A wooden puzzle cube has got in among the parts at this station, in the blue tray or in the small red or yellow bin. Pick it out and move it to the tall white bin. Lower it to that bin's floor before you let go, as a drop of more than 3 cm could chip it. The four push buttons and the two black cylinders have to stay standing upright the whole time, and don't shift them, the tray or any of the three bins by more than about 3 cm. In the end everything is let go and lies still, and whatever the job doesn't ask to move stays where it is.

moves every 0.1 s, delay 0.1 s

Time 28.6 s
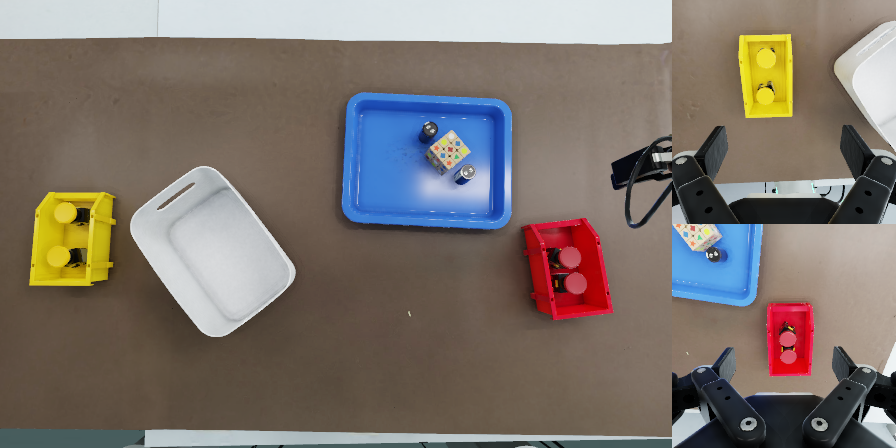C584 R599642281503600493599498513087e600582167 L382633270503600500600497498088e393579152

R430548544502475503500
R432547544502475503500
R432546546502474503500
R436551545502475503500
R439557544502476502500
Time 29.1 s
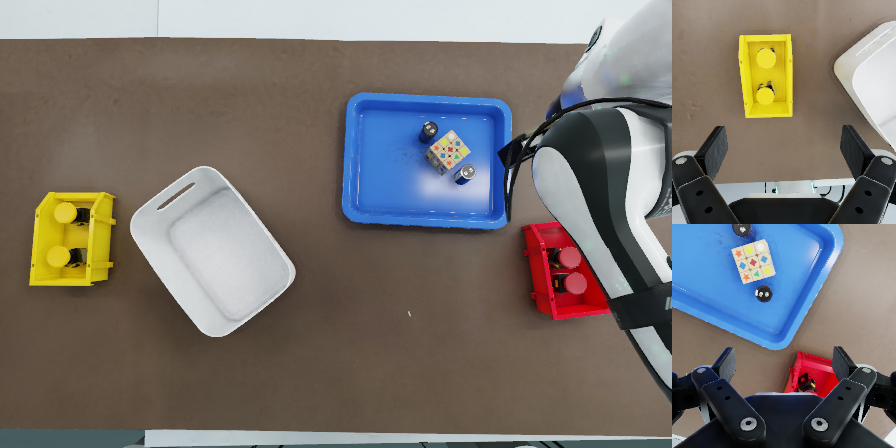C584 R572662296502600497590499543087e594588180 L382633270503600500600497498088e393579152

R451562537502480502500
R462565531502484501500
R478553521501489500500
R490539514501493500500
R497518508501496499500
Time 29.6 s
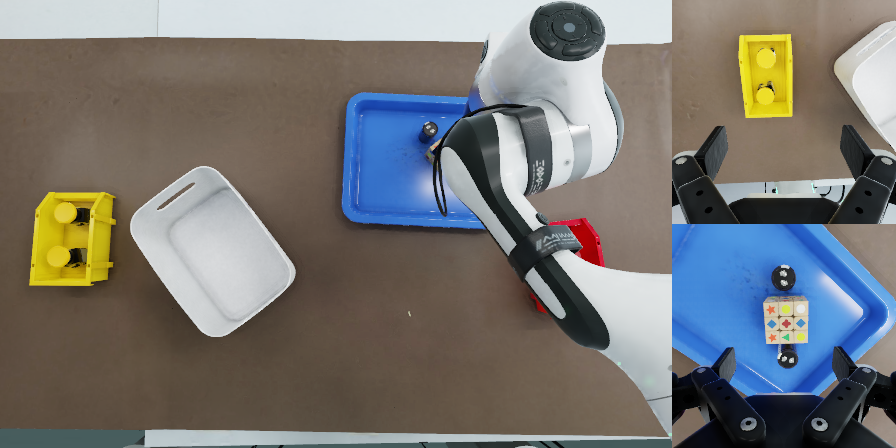C584 R556686307499600499580501561087e589597193 L382633270503600500600497498088e393579152

R500504505501497499500
R500496503
R501495502
R501495502
R501496502
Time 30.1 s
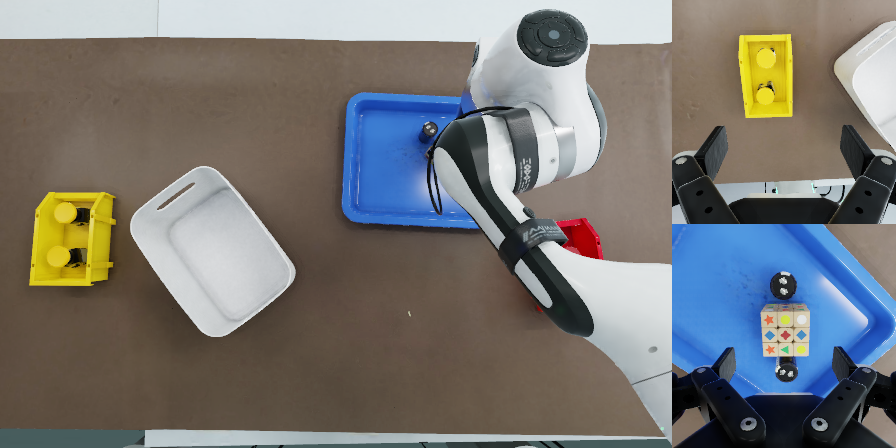C584 R555690308499600499579501562087e588599195 L382633270503600500600497498088e393579152

R501496501
R500497500
hold
hold
R501500498
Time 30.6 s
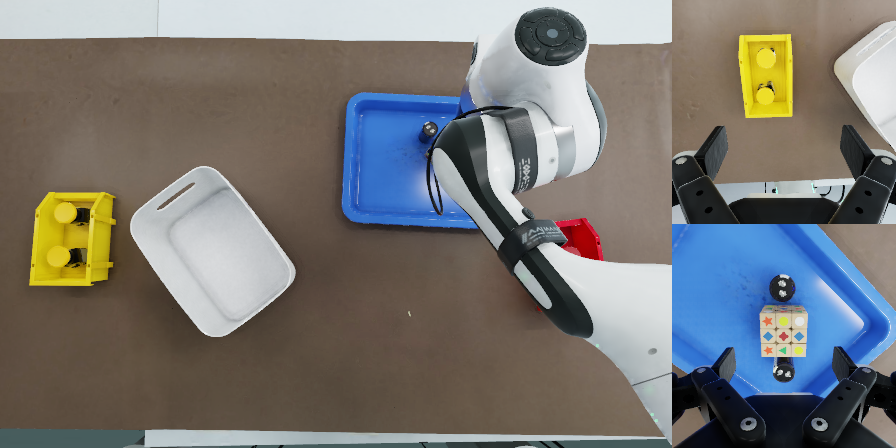C584 R555689309500600501578499563087e588599195 L382633270503600500600497498088e393579152

R502500498
R501500498
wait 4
R501509500
R501519500
R501533501
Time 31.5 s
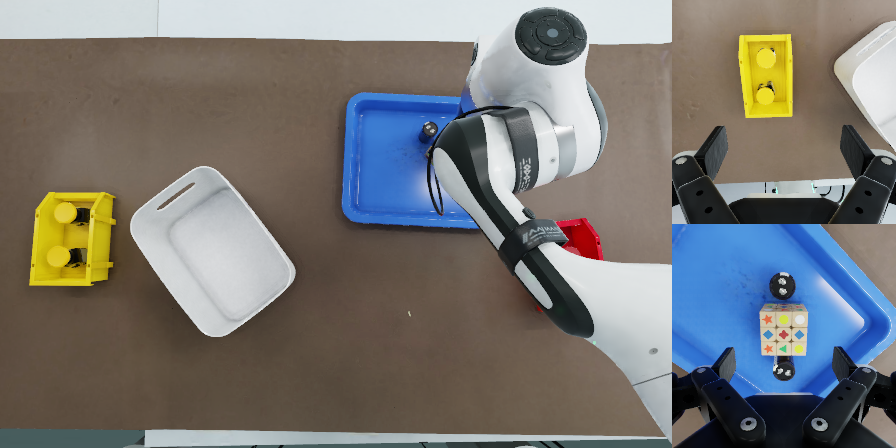C584 R556689308500600500578500563087e588599195 L382633270503600500600497498088e393579152

R500545502
R499550503
R499550503
R499540503
R499532503
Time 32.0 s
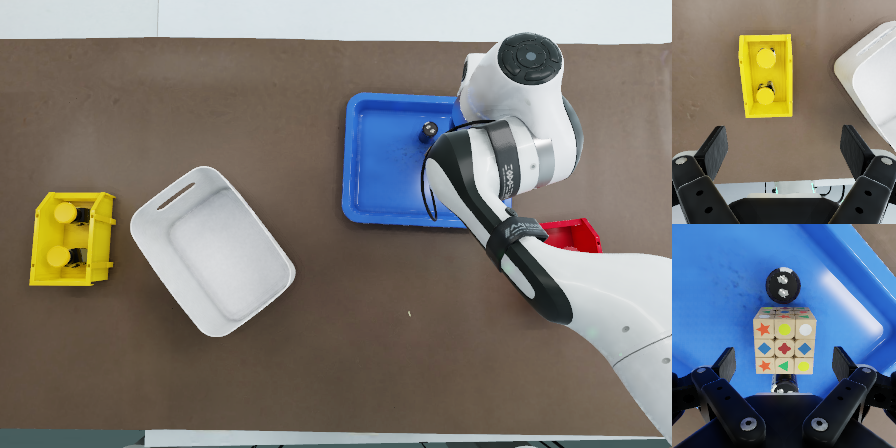C584 R556703308501600499577500563087e587602198 L382633270503600500600497498088e393579152

R499519503
R500511503
R500507503
R500505503
R500505503
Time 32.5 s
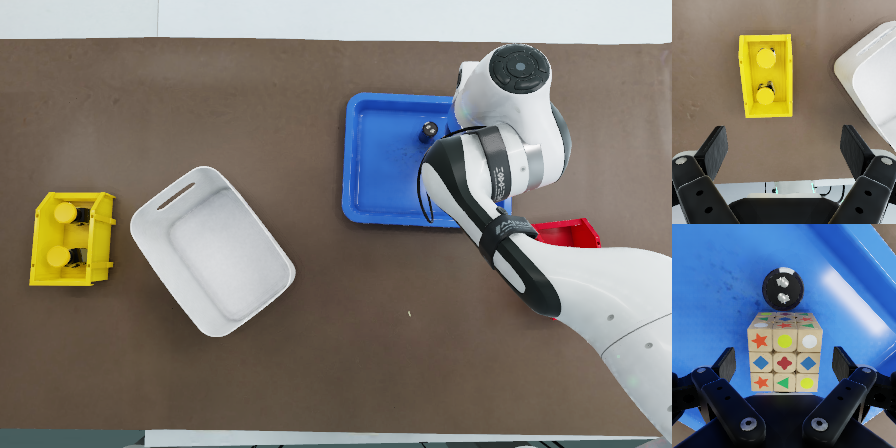C584 R556708308501600498577501563087e587604199 L382633270503600500600497498088e393579152

R500505503
R500506502
R500505501
R500503501
hold
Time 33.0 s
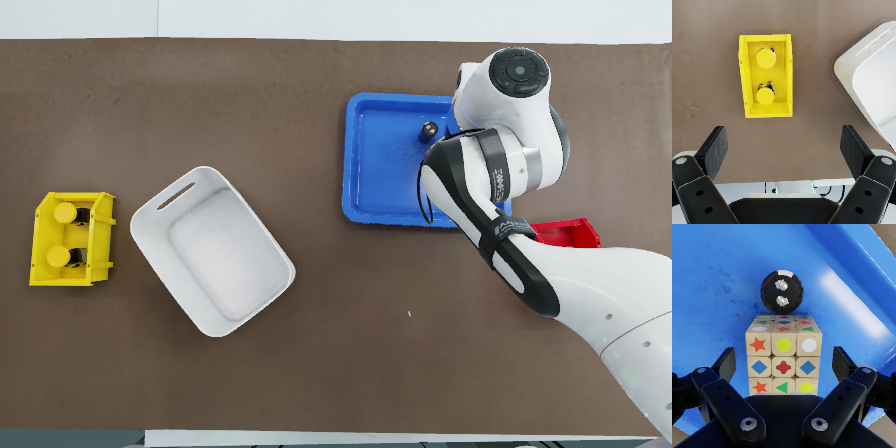C584 R556709308500600500577500563087e587604199 L382633270503600500600497498088e393579152

hold
hold
hold
R500500501500501500476
R500500501500501500476
R500499501500501500460
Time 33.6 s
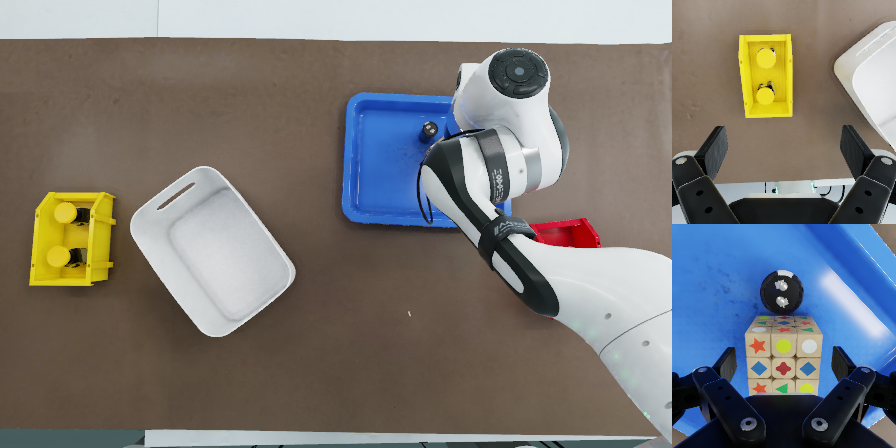C584 R556709308500600500577500563079e587604199 L382633270503600500600497498088e393579152

R500499501500500500460
R500499501500500500460
R500499500500500500460
R500499500500500500460
R500499500500500500460
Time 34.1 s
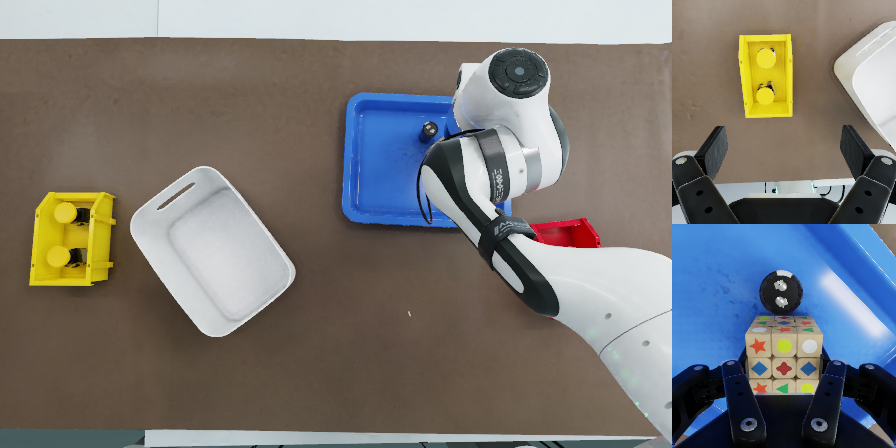C584 R556709308500600500578500563057e587604199 L382633270503600500600497498088e393579152

R500489500
R500478500
R500456500
R500436497
R499417494499498500490
R498406492499496500490
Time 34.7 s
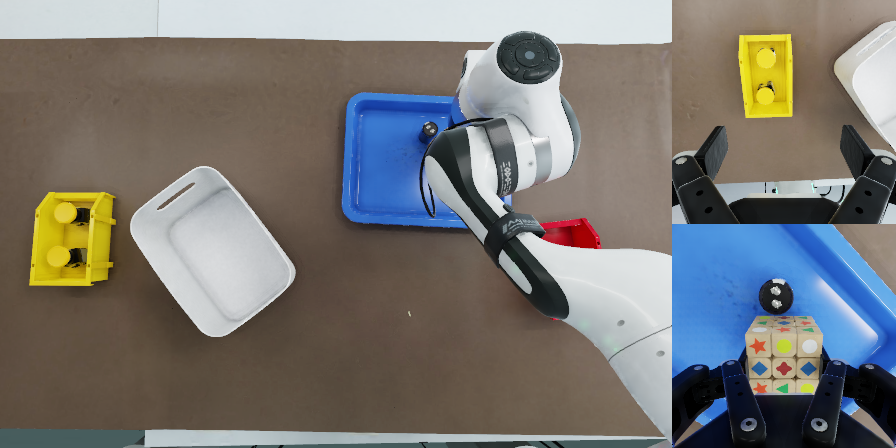C584 R556699310500600501578499563057e587602198 L382633270503600500600497498088e393579152

R486406485499490500490
R473410480499484500490
R452430470499478500490
R437448464499475500490
R426471458499472499490
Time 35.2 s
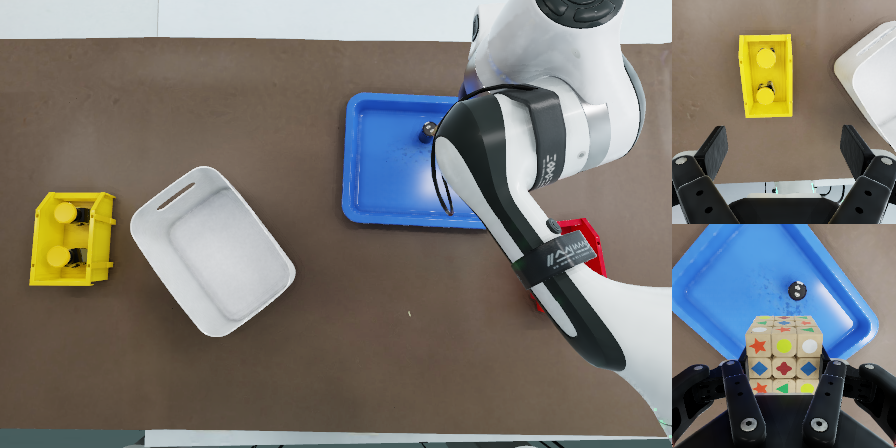C584 R548667306500600501569499572057e587597192 L382633270503600500600497498088e393579152

R422486455498470499490
R422494454498468499490
R423496454499466499490
R424497455499466499490
R424497455499465499490
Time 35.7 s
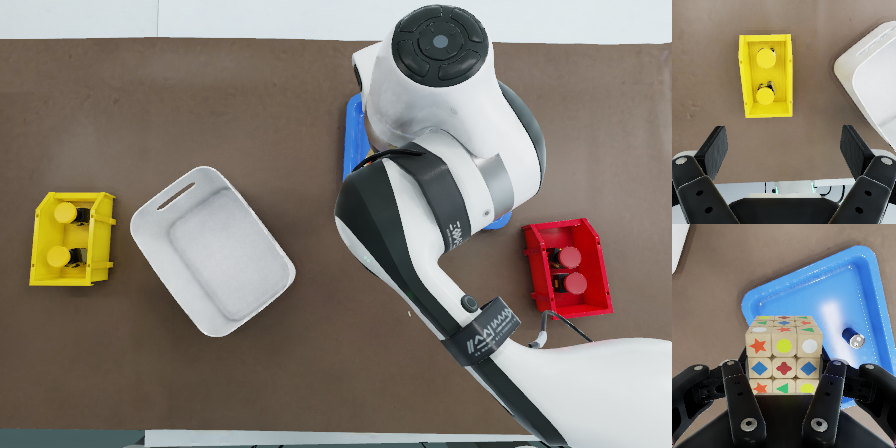C584 R517662290499600501538500592057e580595187 L382633270503600500600497498088e393579152

R424498457499466499490
R422499459499466499490
R421500461499467499490
R419500461499468499490
R418500462499471499490
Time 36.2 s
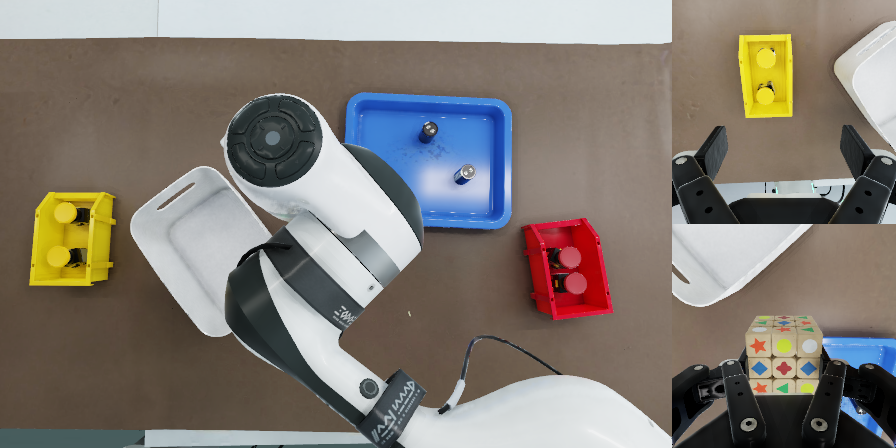C584 R487661273500600501498499600057e570599186 L382633270503600500600497498088e393579152

R417500462499473499490
R423502466499477500490
R428504469498480500490
R446509479498486501490
R461513487498490501490
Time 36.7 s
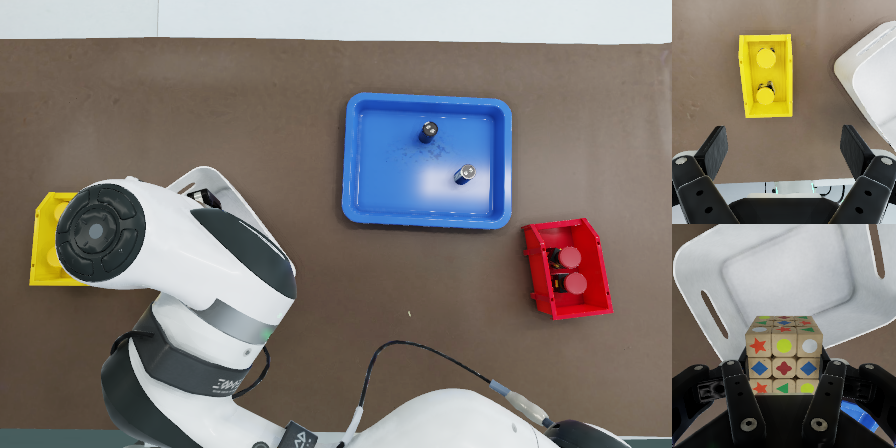C584 R459662258501600502471499596057e555611187 L382633270503600500600497498088e393579152

R477511495498493501490
R490505498499495501490
R496498498499496501490e493510501
R498494496499496500490e497504499
R498493496499496500490e497503499
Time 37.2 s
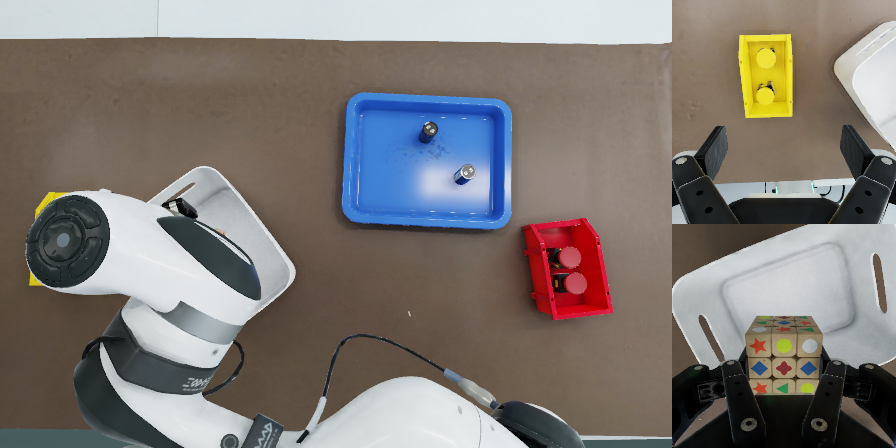C584 R452666257500600501467500594057e547621188 L382633270503600500600497498088e393579152

R498495495499496500490e497503499
R495498494499497501490e498502499
R495501494
R497501496
R499501498
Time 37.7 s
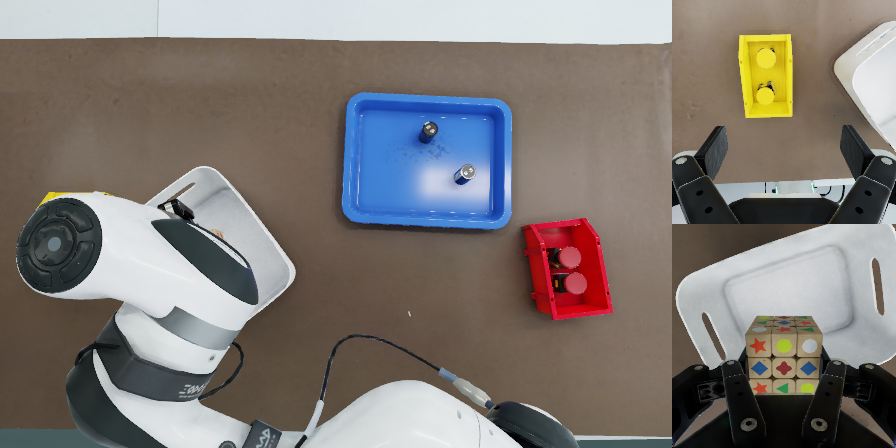C584 R452665257501600501464499593057e546622187 L382633270503600500600497498088e393579152

hold
hold
hold
hold
hold
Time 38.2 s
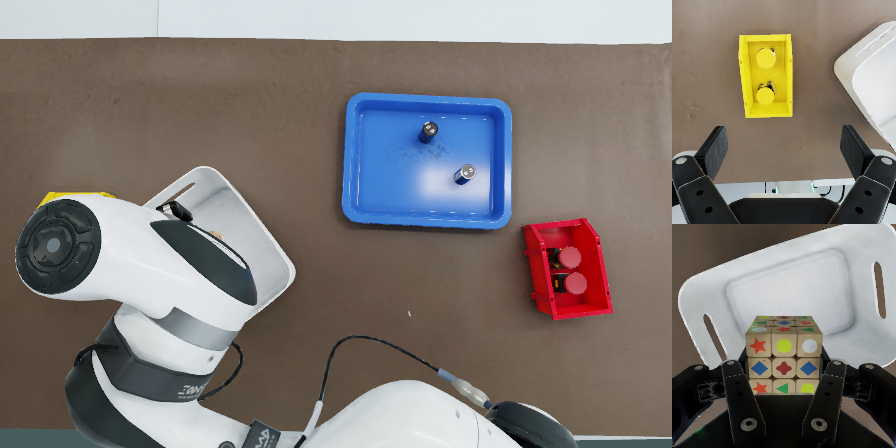C584 R451665256500600500464500593057e546622187 L382633270503600500600497498088e393579152

hold
hold
hold
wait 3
R500510499
R500520499
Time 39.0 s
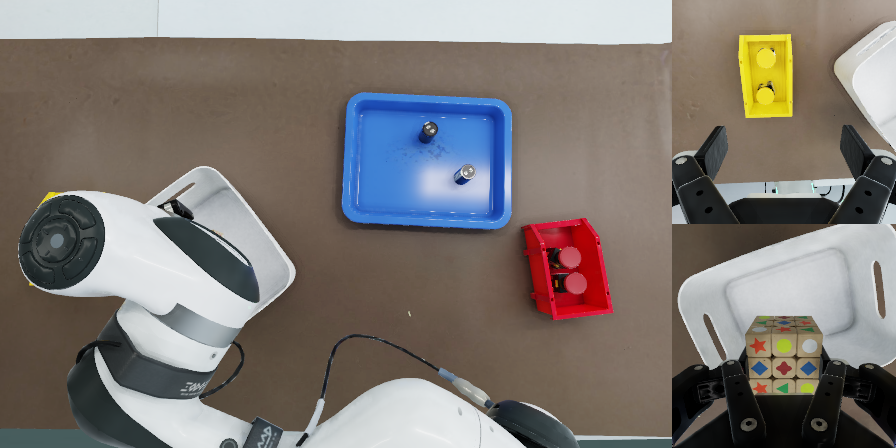C584 R452665256500600500464500593057e546622188 L382633270503600500600497498088e393579152

R501538499
R504551498
R507560496
R509565494
R510563493
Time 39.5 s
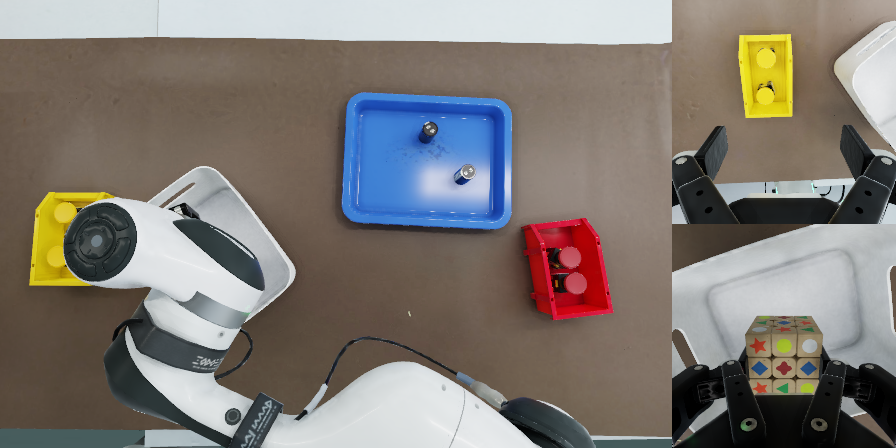C584 R449683258499600500463499593057e549620189 L382633270503600500600497498088e393579152

R510559494
R510545495
R509533498
R507521500
R506514502
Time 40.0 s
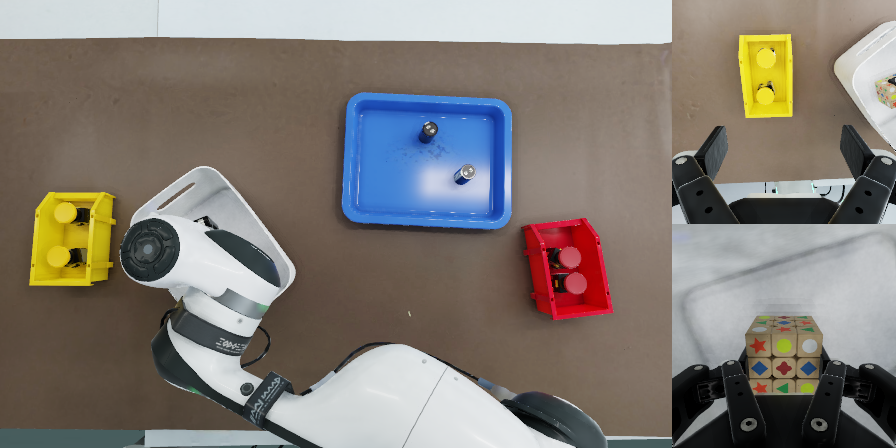C584 R451704255499600498463501593057e551620191 L382633270503600500600497498088e393579152

R505512503
R504512504
R504508505502501499490
R504505506502501499490
R504504506502501499490
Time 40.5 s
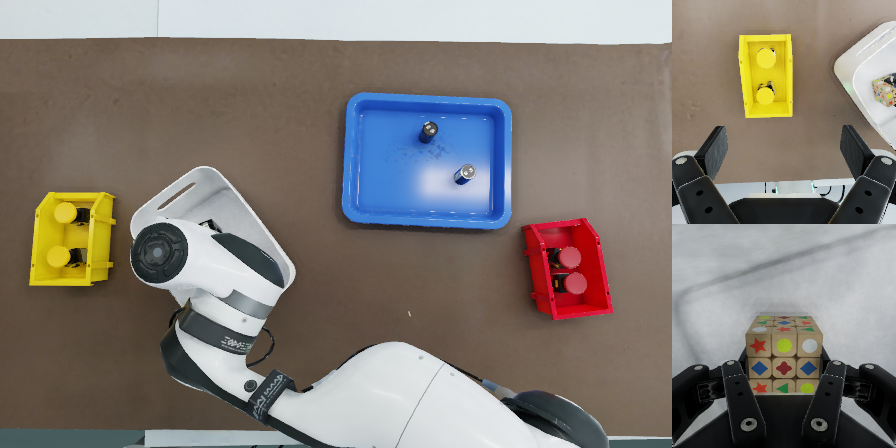C584 R451708255499600498463501593057e551620191 L382633270503600500600497498088e393579152

R504504506502501499490
R504504506502501499490
R504504505502501499490
R504504504
R504503503
R504503502
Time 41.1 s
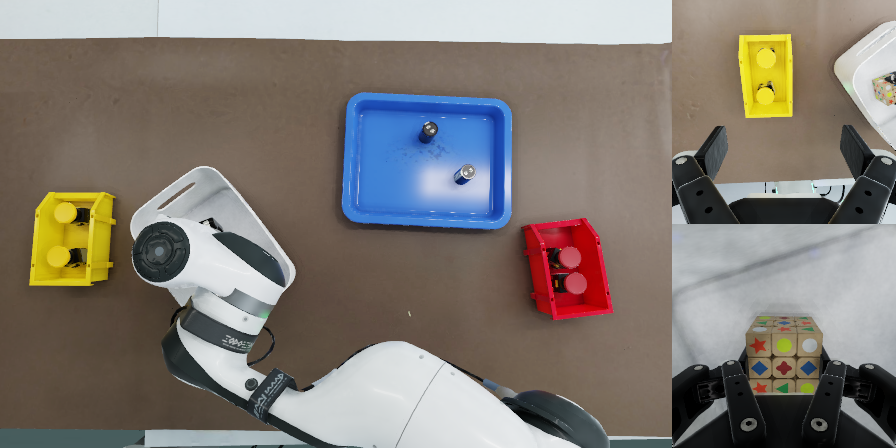C584 R451708255499600499463501593057e551620192 L382633270503600500600497498088e393579152

R504503502
R503503502
R503503501
R503503501
R503503500
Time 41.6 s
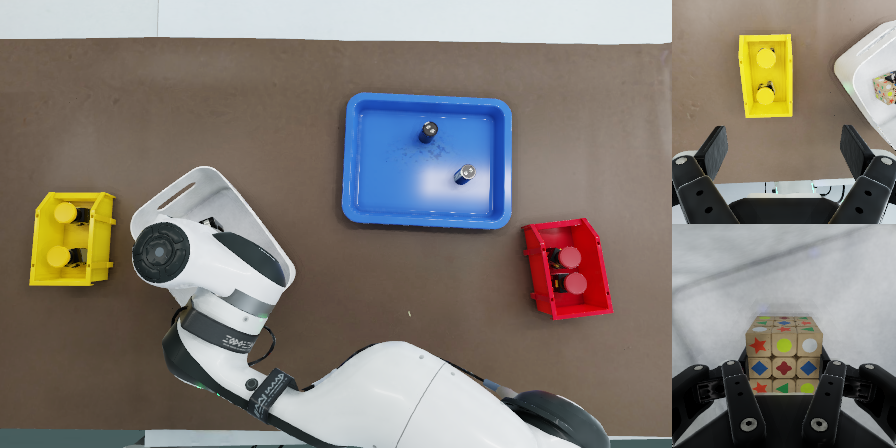C584 R451708256499600500463500593057e551619191 L382633270503600500600497498088e393579152

R503503500
R503503500
R503503500
R503503500
R503503500
R503503500
R503502500500500498519
R503501500500500498519
R503501500500500498519
R501500499500500499514
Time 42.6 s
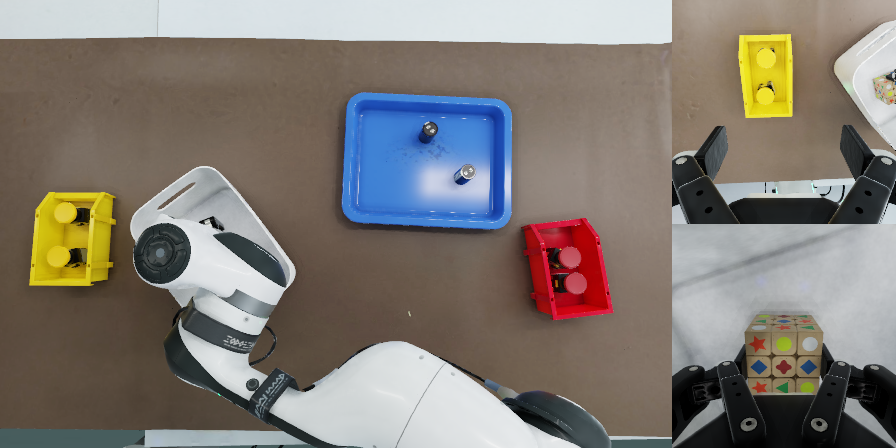C584 R452709256500600500464500593068e551619191 L382633270503600500600497498088e393579152

R496486497
R492474497
R493453497
R494436497
R495419496
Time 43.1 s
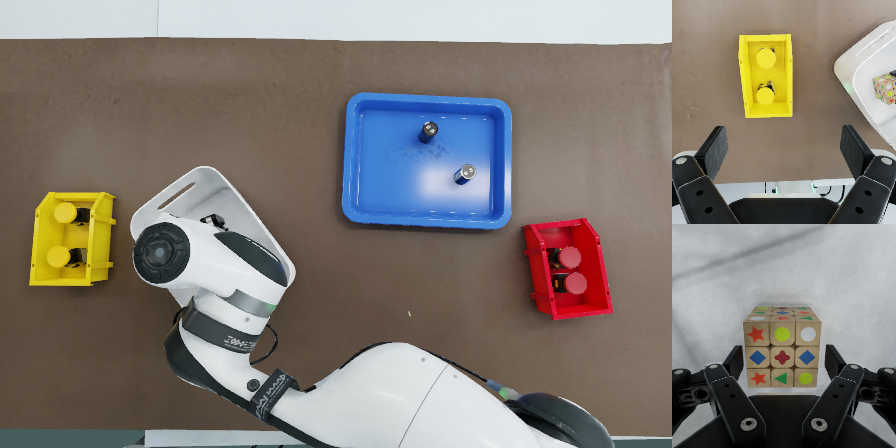C584 R453706257501600501464499593076e552618191 L382633270503600500600497498088e393579152

R495409494
R495406493
R494407492497499502500
R504415483497498502500
R514423475497497503500
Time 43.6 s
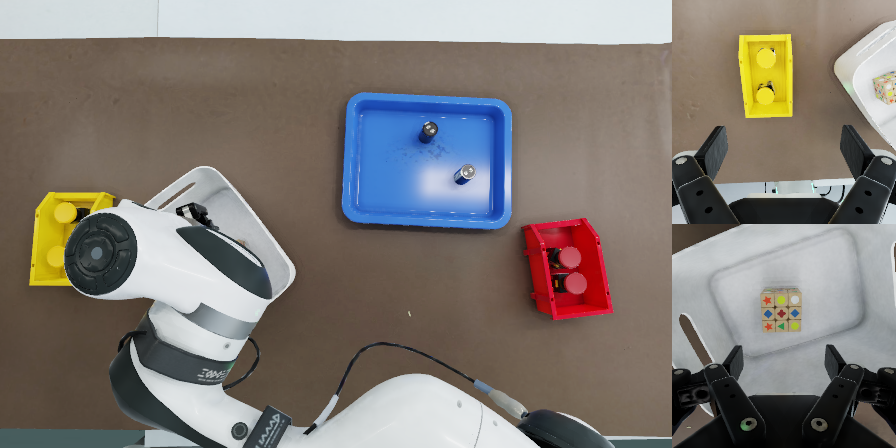C584 R454674257502600503466498594076e552613187 L382633270503600500600497498088e393579152

R527443466496497502500
R538458458495497502500
R540473458495497501500
R536483462495497501500
R524491471496497501500
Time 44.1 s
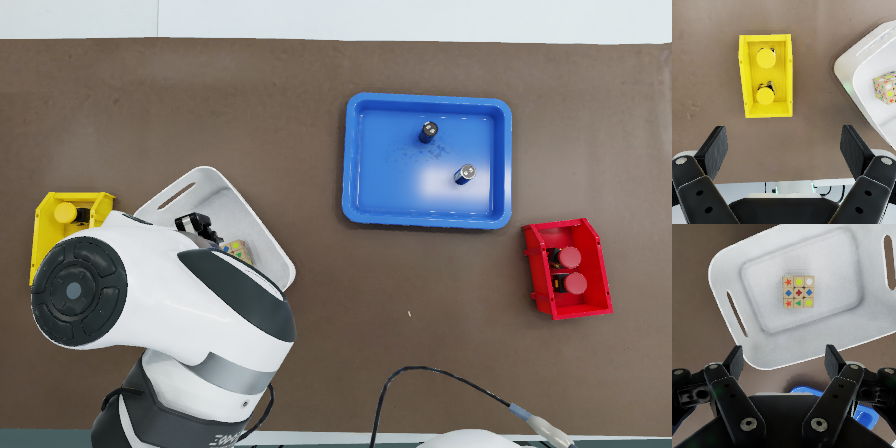C584 R463656250502600504466497594076e560602181 L382633270503600500600497498088e393579152

R512495478496497502500
R502497484496497503500
R497497487496497504500
R496495488496497504500
R496493488496497504500
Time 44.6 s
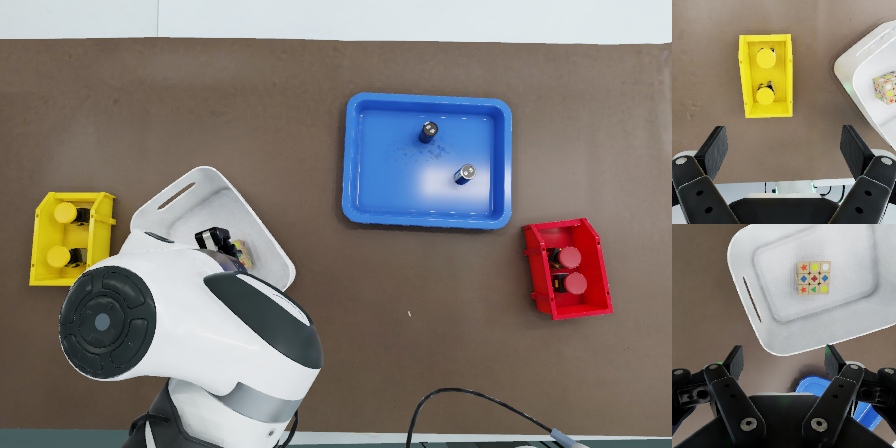C584 R468656247503600503466498594076e566595177 L382633270503600500600497498088e393579152

R498492491497497503500
R499493494498498502500
R500496496
hold
hold
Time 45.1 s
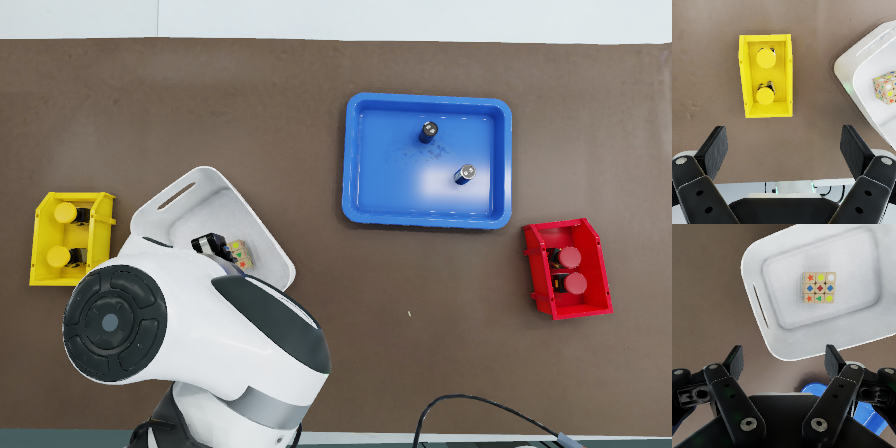C584 R468654244500600501464499593076e567594176 L382633270503600500600497498088e393579152

R500502500
hold
hold
hold
hold
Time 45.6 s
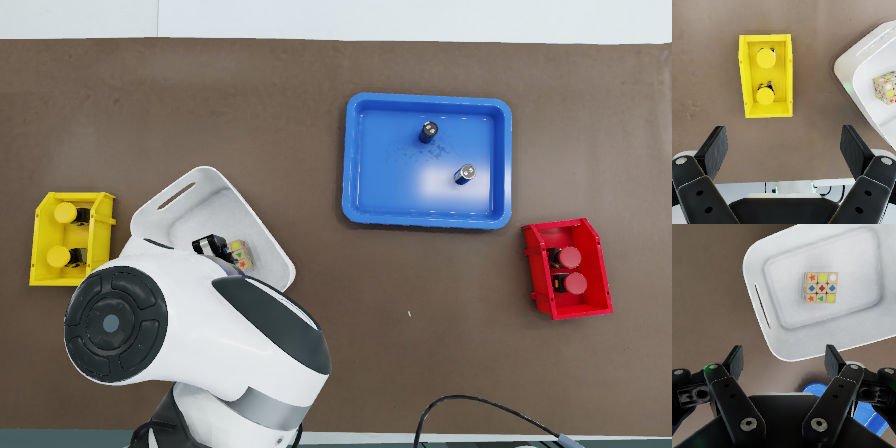C584 R468654244500600500464500593076e567594176 L382633270503600500600497498088e393579152

hold
hold
hold
hold
hold
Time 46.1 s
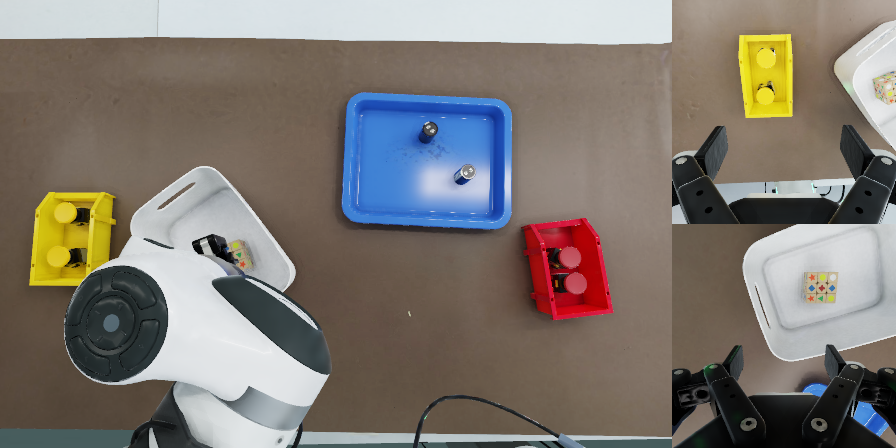C584 R468654244500600500464500593076e567594176 L382633270503600500600497498088e393579152

hold
hold
hold
hold
hold
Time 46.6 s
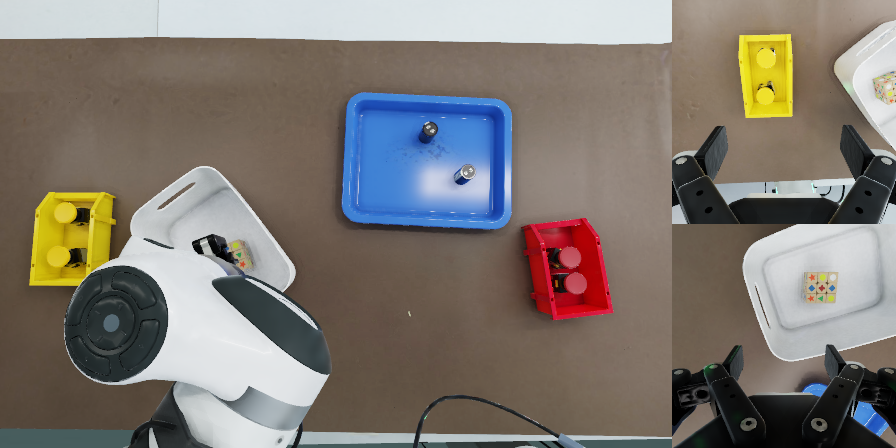C584 R468654244500600500464500593076e567594176 L382633270503600500600497498088e393579152

done
